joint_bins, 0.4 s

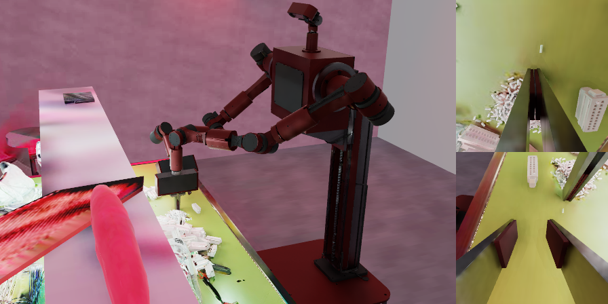R joints 138 -80 -114 -60 65 95 -76, 481 -119 31, -8 64 -77, 99 13 0, 35. L joints -135 -123 142 -32 -21 81 34, 533 -35 13, 0 -6 -100, -100 -2 0, 1. Camera 952 1673 878, -33 -88 -34, -94 35 0

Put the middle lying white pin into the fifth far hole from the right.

128 128 128 128 128 128 128 101 136 135 133 100 132 138 125 0
